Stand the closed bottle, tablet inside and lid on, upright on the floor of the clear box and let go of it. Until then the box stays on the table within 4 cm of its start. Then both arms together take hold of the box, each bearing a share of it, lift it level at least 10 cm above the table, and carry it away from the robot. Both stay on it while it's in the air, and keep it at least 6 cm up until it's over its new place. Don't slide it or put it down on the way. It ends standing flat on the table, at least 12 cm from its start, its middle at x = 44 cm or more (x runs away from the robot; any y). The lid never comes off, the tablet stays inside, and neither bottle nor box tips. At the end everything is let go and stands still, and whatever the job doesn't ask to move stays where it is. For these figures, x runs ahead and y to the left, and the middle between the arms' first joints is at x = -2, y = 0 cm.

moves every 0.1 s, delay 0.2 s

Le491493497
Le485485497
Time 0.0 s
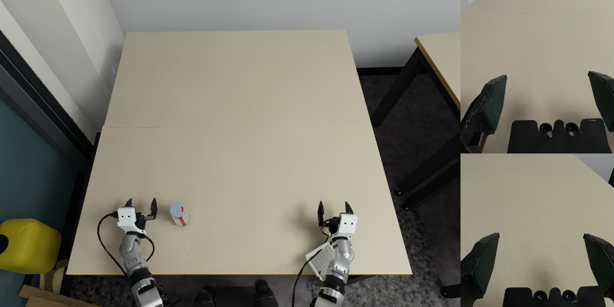C560 R583746341503509600600504496082e560733256 L418746344504516599599487498082e440727262

Le484479500
L502506499499500497500e491482504
L499507498499498497500e497488504
L495507497499497498500
L489497498501496500500
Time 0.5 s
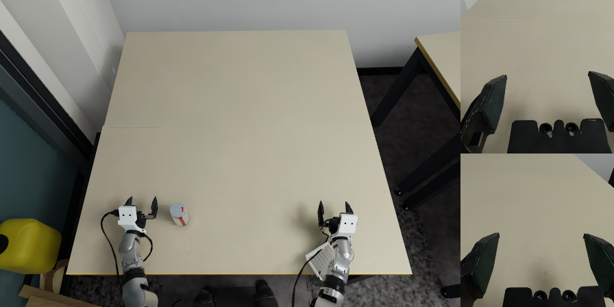C560 R583746341503509600600504496082e560733256 L420745345507516598599489495082e436723261

L486488501504496501500
L487488501503496500500
L490491501502497500500
L495494500
L499498501
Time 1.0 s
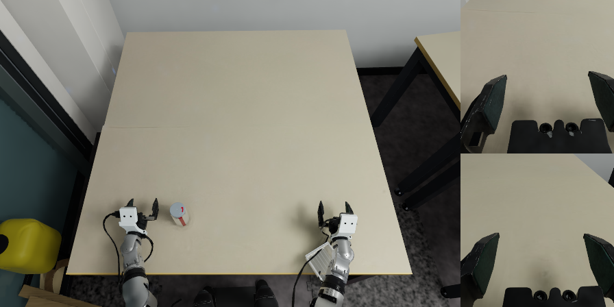C560 R583746341503509600600504496082e560733256 L419747344505517598599488497082e436722262

hold
hold
hold
hold
hold
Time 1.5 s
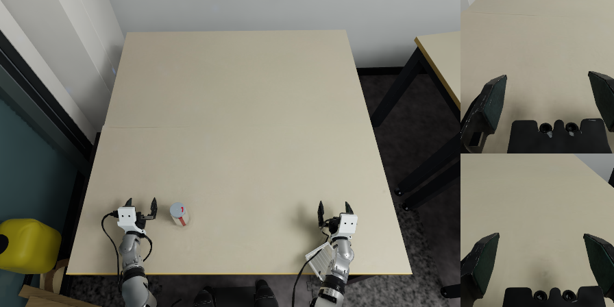C560 R583746341503509600600504496082e560733256 L418746344504516599599488498082e435721262

R500501496499499500500
R500501491497497500500
R501502482494494500491 L501500495500501501500
R501501475492492500491 L501499490499502501500
R501501469490491500486 L505498480497505502500
R500499466490490500491 L510498475496507502500
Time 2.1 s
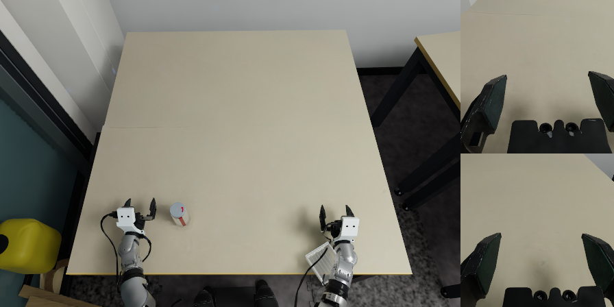C560 R584747337499514599600502501076e562734251 L417746343504517599599489498082e434721260

R501499466490490501488 L515498472495509502500
R501499467490490501492 L520498473495510502500
R502499468491491501489 L521497475495509502500
R503499469491492501493 L521497476495508502500
R503499471492492501490 L522498479495508502500
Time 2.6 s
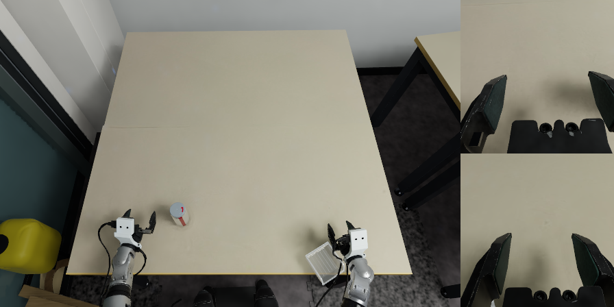C560 R584749322484530594599502516056e569732239 L420745332513524596599494488082e424715248

R504499472492493501493 L522498480495508502500
R504500472493494501491 L522499483495508503500
R505499473493494501494 L521499484495507503500
R505499475493495501492 L521499486495507503500
R506498476494495500495 L520500487496507504500
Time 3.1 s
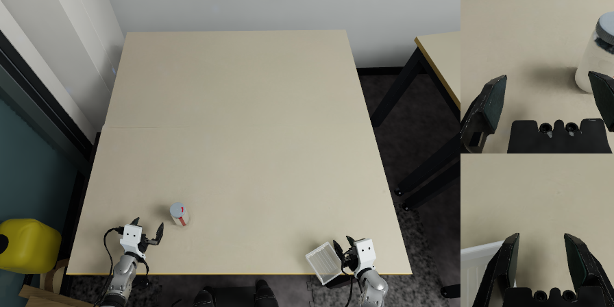C560 R584750310472542586596504529042e573728231 L429744323523532592597495478082e420708242

R506499477494496500493 L520500489496506504500
R506498478495496500495 L519499491497506503500
R506497480495496500493 L519498493497505503500
R506497482496497500495 L517498495498505503500
R506497487 L512498497498503503500
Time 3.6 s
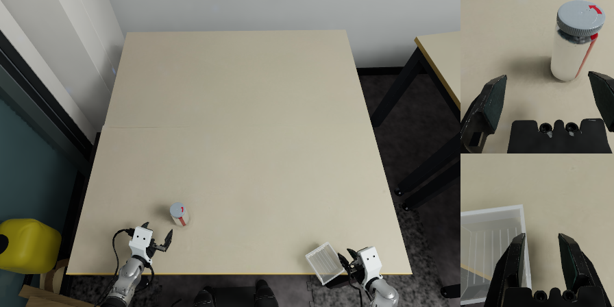C560 R585751301465551579593507537032e576724227 L437744319529538588595496470082e420704240

R507498489498500501500 L509499498499503502500
R506497490498499500500 L508499498499503502500
R507498489498499500500 L509498499500503502500
R507498490 L508498499500502502500
R507498490498501500494 L508498500500502502500
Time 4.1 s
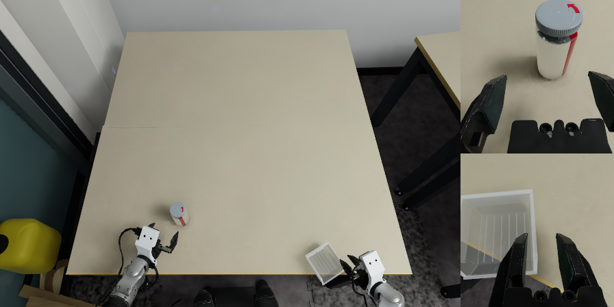C560 R585751295460555573590509543027e577721225 L442743318533542585594497466082e420703240

R507498490498501500494 L509498500500502502500
R506497491498500500500 L509497500500502502500
R506497493 L506498500
R507497496 L504498500
R507498497 L502497501
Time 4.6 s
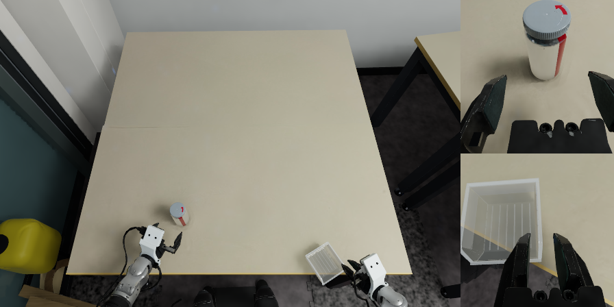C560 R585751292458557570589510545022e577720224 L445743318533544583593498464082e420702240

R507498497 L502497501
R506497497 L502497501
R506497498 L502497501
R505498498 L501498501
R503499499
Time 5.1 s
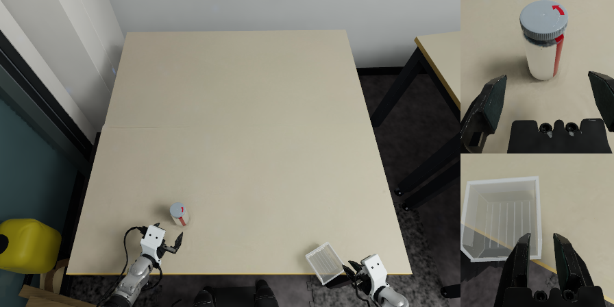C560 R586751292458558570589510545022e577720223 L446743318534544583593498463082e420702240

R502499499
hold
hold
hold
hold
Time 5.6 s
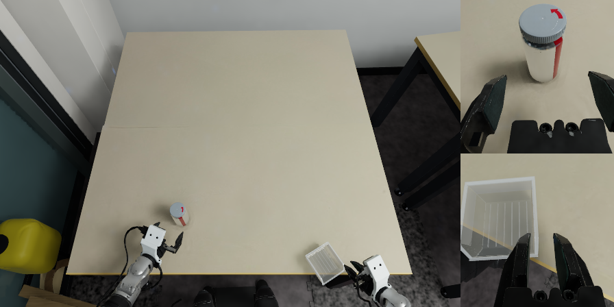C560 R587750291459557571589510544022e577720223 L446743318534544583593499463082e420703240

R497503503501500501500
R495505507502500501500
R491508511504499502500
R488511513505499503500
R488512514504499502495
R489513514503499501495
R490512514
R491512512
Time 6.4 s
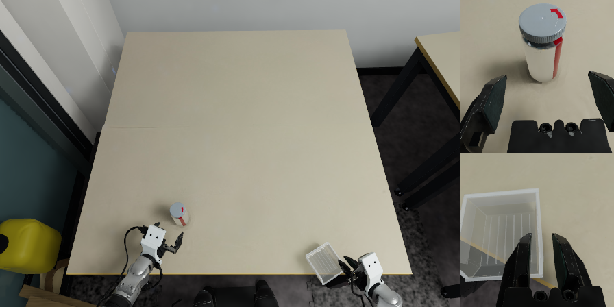C560 R583753296456551574589512545019e576723226 L446743318534544583593499463082e420703240

R493509508
R494508507
R494507507
R494507508
R494506506
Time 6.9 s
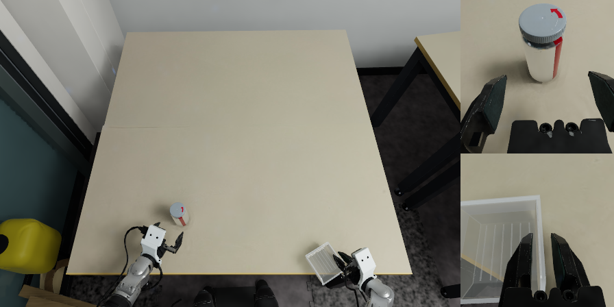C560 R580756300456550574589511545017e575726229 L446743318534544583593499463082e420703240

R494506506
R494506507
R494505507
R496504504
R496502502
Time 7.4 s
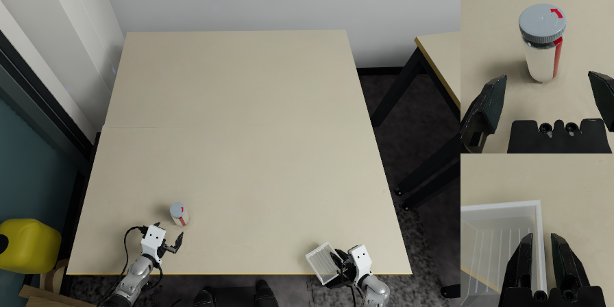C560 R579758303456550574589511545017e574727231 L446743318534544583593499463082e420703240

R497502502
R496501502
R496501502500499500483
R497501501500499500483
R498500501500499500495
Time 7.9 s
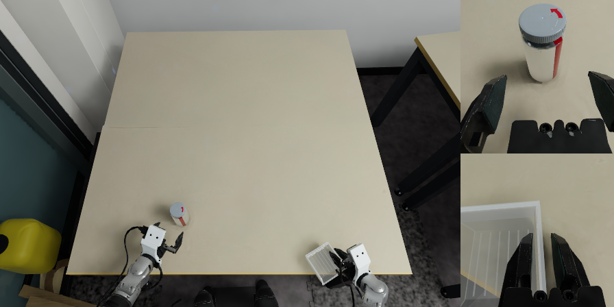C560 R579759303456550574589511545011e574727231 L446743318534544583593499463082e420703240

hold
hold
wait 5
R500500500500502500496 L501501504501500500500
R500501500500504500496 L503501508502500499500
R501501500500507500496 L505502514504500499500
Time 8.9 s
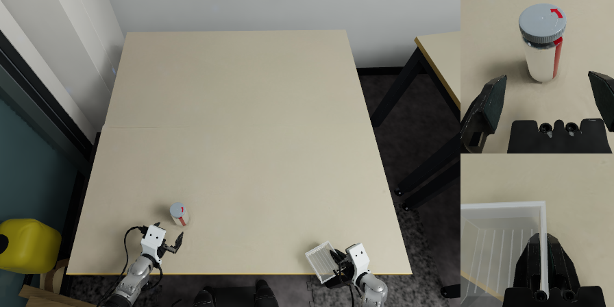C560 R578759304456550574588511545005e574727231 L446743318534544583593499463082e420703241

R502501499500511501496 L505502518505500499500
R503501498500515500496 L505502520505500499500
R503502498499518500496 L504502520505500499500
R503502497499520500496 L504503518504500500500
R503502497499522501496 L505503517
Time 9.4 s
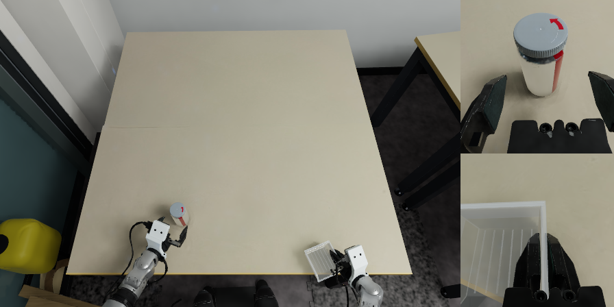C560 R578759303466550579593510534005e572729228 L449745324535539585593498463082e421709245

R502502495499522501496 L505503516502500500494
R502503495498522500496 L505504515501500500494
R501503494498522500496 L504505514500500501494
R501503493498522500496 L504504513
R500503492498521500496 L504503512
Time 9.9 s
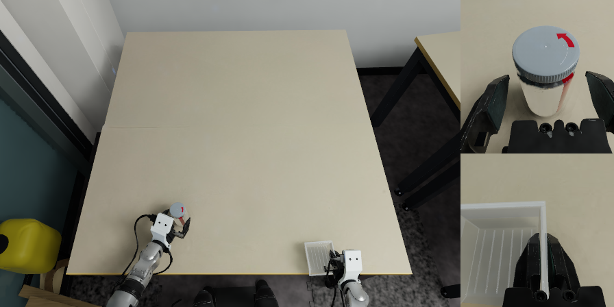C560 R579759303489550586599511507005e567734223 L451747331535536586593498463077e424713250

R499503492498519500496 L504503510
R498503493498516500496 L502501507501501501466
R498502494498514500496 L501499504501501501466
R498502495498510500496 L501497502501501500479
R498502496498507500496 L502496501501501500488
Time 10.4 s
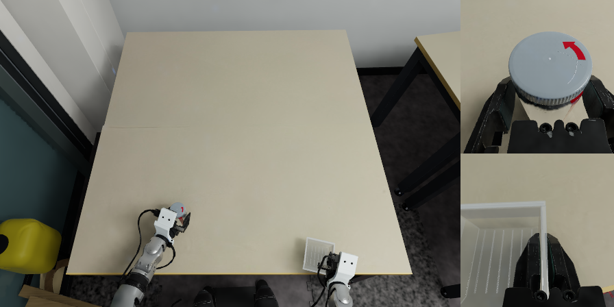C560 R579759301517550585596510475005e558741222 L452750335534537586593499463057e427716254

R498502497498503500496 L503496501501501500488
R499503498 L503496501501500500488
R499503498 L502490501
R499503498 L502485501
R499503498499501500527 L502474500
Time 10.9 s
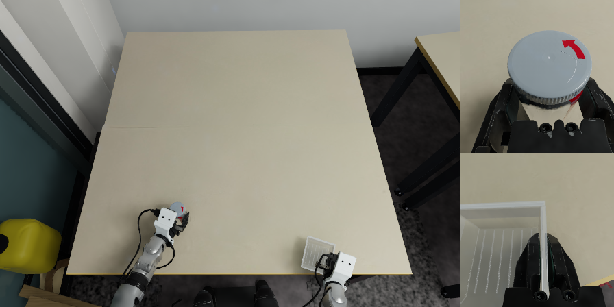C560 R578758300523551583594509468005e555742223 L452749335535537586593499463053e427715255

R499503498499500500527 L505466499500501499490
R498495500500500500519 L515464496500503498490
R498488502 L526468492499505498490
R499490502 L522480493499503498490
R501488501 L526489492500504499490
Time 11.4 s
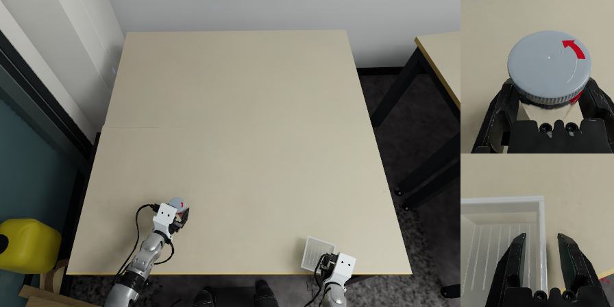C560 R578759300524553582594509467030e555742223 L455737335536536586592501461053e425710254

R500486501 L532495490500505499490
R500482501 L538495488500507499490
R502483498501499501500 L541497487500508499490
R504483495501498502500 L541499487500508499490
R505483494501498503500 L543500486499508499490
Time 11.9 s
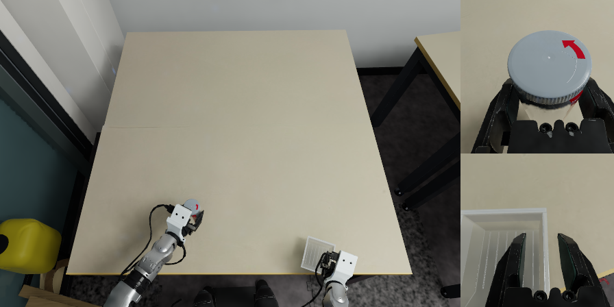C560 R578754300524553582594509467030e556742226 L468733331543536583589500453053e426708255

R503487496 L529499490500505500490
R504490494501498503496 L529500490500506500490
R505492491501497503500 L533500489500506500490
R508491489501497504500e514488486 L542500486500508500490
R506494492500498504500e512490488 L528499490500505500490
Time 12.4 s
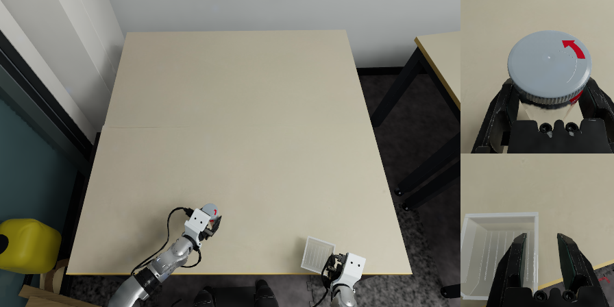C560 R580749297520553582594512469028e559741227 L483733327551536578584499445053e429710259

R505493494501498504500 L527500490500505500490
R506493492502498505500 L531500490500506500490
R509494489501498505500 L538499487500508500490
R510494489502498505494 L538500487500507500490
R510494489502498505494e509485482 L538500487500507500490
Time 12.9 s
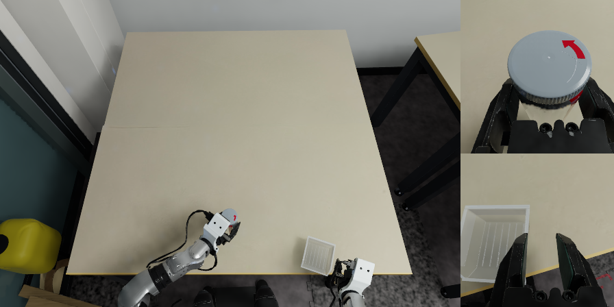C560 R583747292514556582595516473027e564736222 L498733323559536572578499437053e434712265

R509494490502498504500e508486483 L533500489500506500490
R509493491503498504500 L532500490501506501490
R510494491503498505500 L534501490501506501490
R510495492502499503500 L528500492501505501490
R512496491501499503495 L528500492501505501490
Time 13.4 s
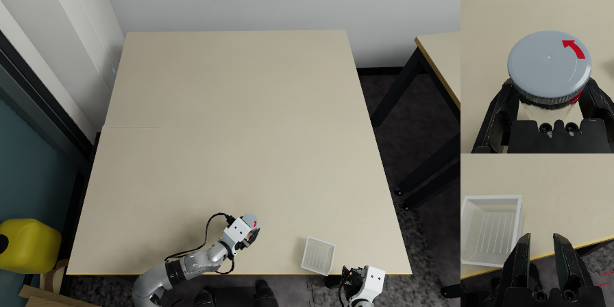C560 R586746287506556582595523477022e567731215 L514733318566536566571498430053e442714270

R512496489501499503495 L531500491501505501490
R513496488502499503495 L538500488501507500490
R513497489502499503500 L536500489501507500490
R510496494 L533500491501506501490
R508495498 L533500491501506501490
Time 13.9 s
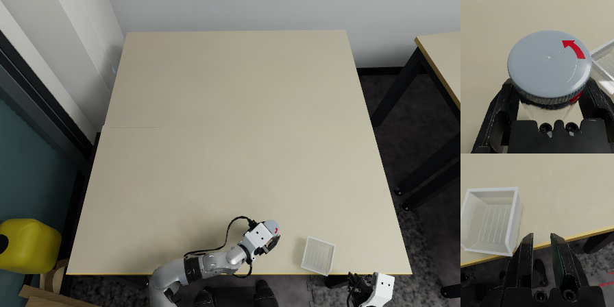C560 R588746283499556583594530481016e569728212 L529733314573536559563498423053e453715275

R506495499 L532500491500506501490
R506496499 L530501491500505500490
R506496499 L527500492501505500490
R506496499 L527500492501505500490
R504497499 L525498493501505500490
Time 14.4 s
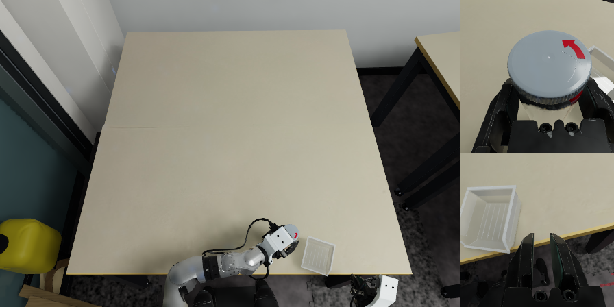C560 R589746282497556583593531482015e569726211 L543734310577537552557498418053e464715277

R502498500 L525499493501504500490
L524499492501504500490
L522499495501504500490
L521499494501504500490
L520499494501504500490
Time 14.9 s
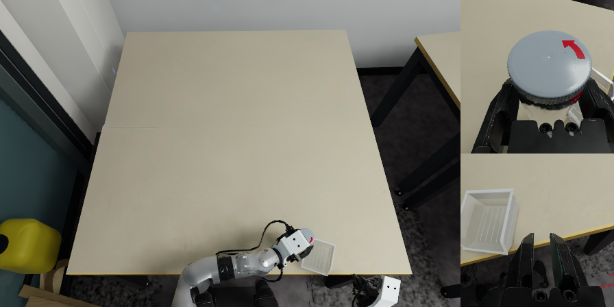C560 R590745282498555584593531482015e569726210 L553734307580537548552499414053e472714277

L519500494501503500490
L518500494501503500490
L512500496
L510499497501502500490
L510499497501502500490
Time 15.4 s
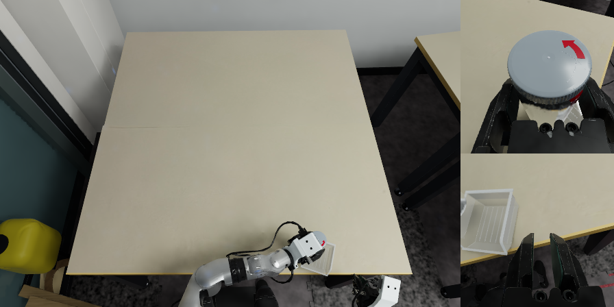C560 R591745282499555584593530481015e569726210 L562734305583537543547499412053e481713275

L511499496501503499490
L508499496
L508499496
L508500496501502500490
L510500495
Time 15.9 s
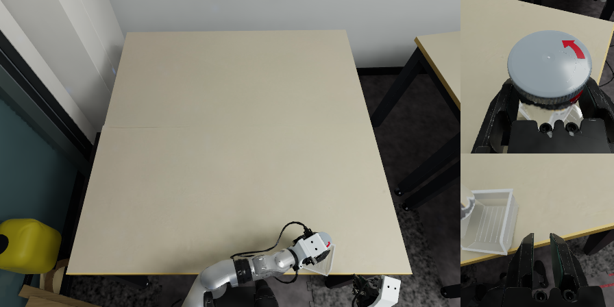C560 R591745282499555584593530481015e569726210 L566733304584536541545498411053e484712274

L508500495
L504500498
L503500497
L502499498
L502499498
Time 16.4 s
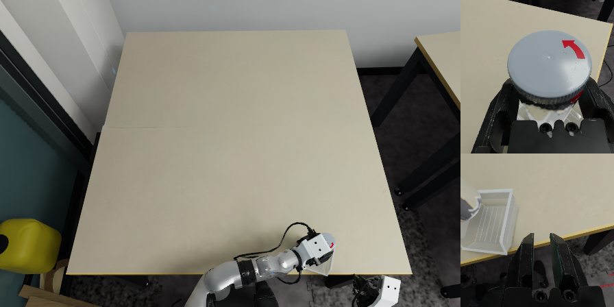C560 R591745282499555584593530481015e569726210 L568734303584536540544498410053e486712273

L502500497
L501500498
L501500498
L501500498
hold
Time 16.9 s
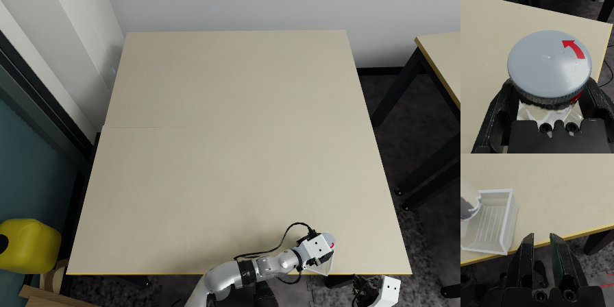C560 R591745282499555584593530481015e569726210 L568733303584536540543499410053e487712272

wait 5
L501504499
L503507498
L503513500
L501518501
L499520503
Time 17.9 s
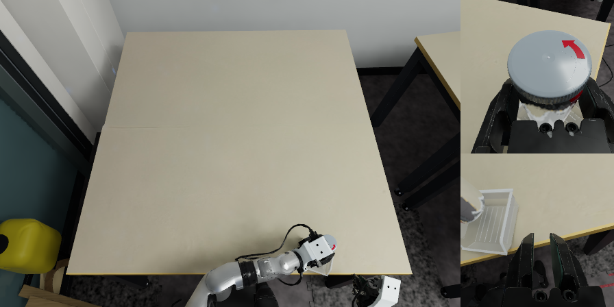C560 R591745282499555584593530481015e569726210 L569734302585535539542499409053e487713272

L499519503
L499518502
L499518502
L498518502
L498517501
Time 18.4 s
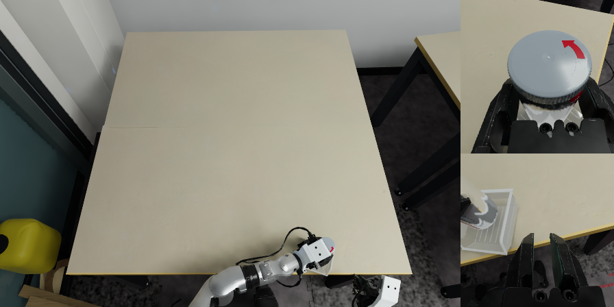C560 R591745282499555584593530481015e569726210 L570742302585535540543499410053e489716270

L498515501
L499513501
L499509501
L499506501
L499504500
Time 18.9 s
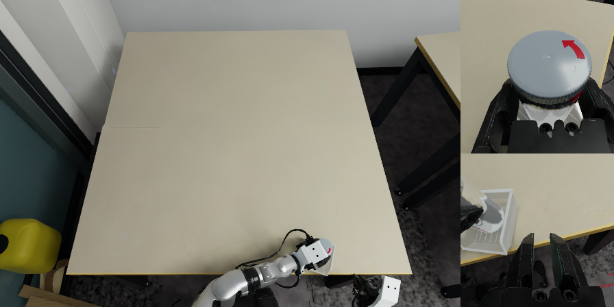C560 R591745282499555584593530481015e569726210 L570747303585535540543499410053e490719268

L499504500
L499504499
L499504499
L499503499500500501524
L500502500500500501524
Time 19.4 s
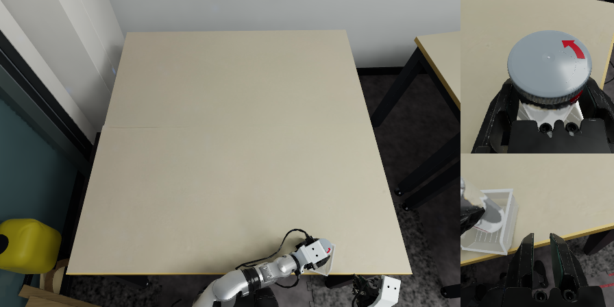C560 R591745282499555584593530481015e569726210 L569747303584535540543499410053e491719267

L500501500500501500517
hold
hold
hold
hold
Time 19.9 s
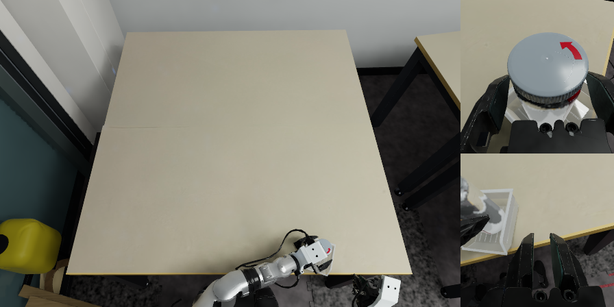C560 R591745282499555584593530481015e569726210 L570748303585535540543499410075e490719267

L495499498
L491497497
L486494490
L484491485
L483490483
L484490483
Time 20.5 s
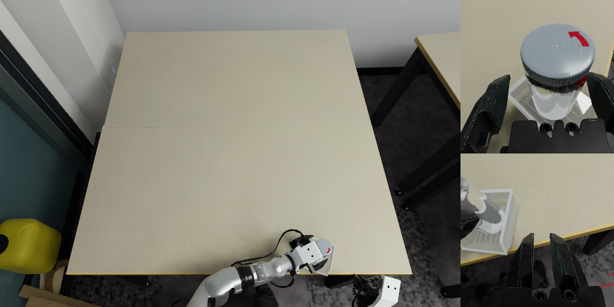C560 R591745282499555584593530481015e569726210 L565747303584535541544501410075e485720270

L485490484497500499500
L485490485496499499500
L488493488494497500493
L491494490491495500493
R496502501500501499500 L494496492488492500486
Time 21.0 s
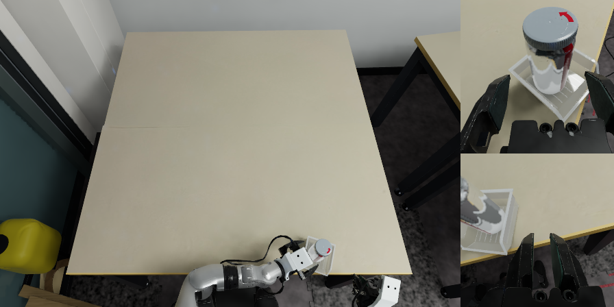C560 R591745282499555584593530481015e569726210 L557745298583537542545501410074e475720274

R493503502500502497500 L493498493486489500490
R486506504501504495500 L492500494484487501483
R481508505501504494500 L492500492482487501488
R478508506501504495500 L492500492482486501482
R479507507500503494500 L492500491482486501488
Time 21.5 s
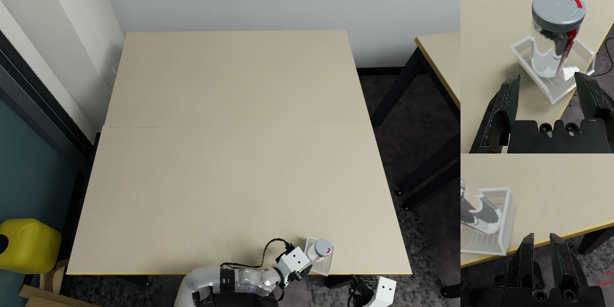C560 R589747282505555583594526477015e566729210 L552746295575547547558487419052e473722273

R479508506500503495500 L492500492483487501484
R481508505500502495500 L493500493484488500489
R486506504500502496500 L496498494489492500494
R489503505501501497500 L498497495492494499493e504511491
R489503505501501498500 L498497496493496499494e504512491
